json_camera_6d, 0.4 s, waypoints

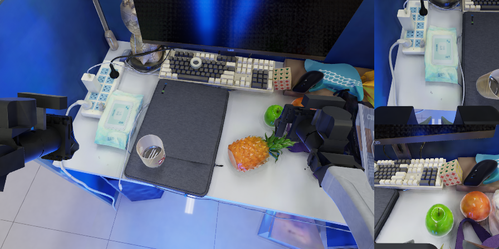R 309 -1 732, -3 -53 85, 99 7 8, 74. L -294 60 618, 12 -17 98, 99 12 -10, 14. Camera 763, -2 -48 -88
{"right": {"position": [0.309, -0.001, 0.732], "rotation": [0.099, -0.845, -0.525, 0.995, 0.067, 0.079], "gripper": 0.074}, "left": {"position": [-0.294, 0.060, 0.618], "rotation": [0.097, -0.979, -0.180, 0.988, 0.116, -0.099], "gripper": 0.014}}

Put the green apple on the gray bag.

{"right": {"position": [0.309, -0.001, 0.732], "rotation": [0.099, -0.846, -0.524, 0.995, 0.067, 0.079], "gripper": 0.074}, "left": {"position": [-0.295, 0.057, 0.611], "rotation": [0.092, -0.973, -0.213, 0.988, 0.115, -0.099], "gripper": 0.014}}
